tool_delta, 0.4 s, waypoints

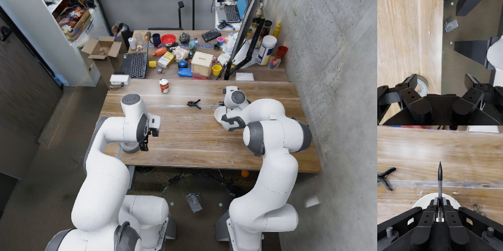R 230 1057 796, 0 86 51, 100 -1 1, 7. L -224 893 448, -1 100 -3, -3 -3 -100, 85. Camera 1195, -2 86 52, 100 2 0

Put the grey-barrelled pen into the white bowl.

R497497509500500500494
